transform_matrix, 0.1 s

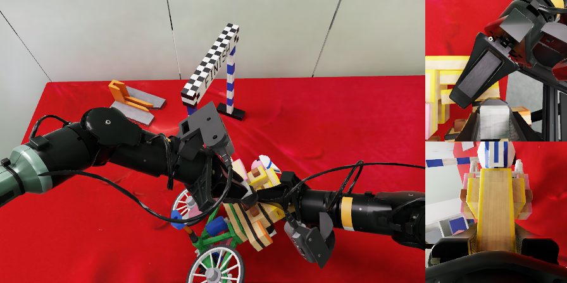R 204 -84 161, 31 79 -53, -30 -44 -84, 31. L 203 -27 247, -14 -78 -61, -89 -18 43, 19. Camera 13 -3 693, 52 3 -85, -1 -100 -4
right matrix: 0.900 -0.305 0.310 0.204 -0.422 -0.441 0.792 -0.084 -0.105 -0.844 -0.526 0.161; gripper: 0.031
left matrix: 0.444 -0.886 -0.137 0.203 -0.600 -0.179 -0.780 -0.027 0.666 0.428 -0.611 0.247; gripper: 0.019

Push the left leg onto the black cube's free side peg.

right gripper: 0.000
left matrix: 0.447 -0.884 -0.141 0.206 -0.599 -0.178 -0.781 -0.027 0.665 0.433 -0.609 0.244; gripper: 0.000
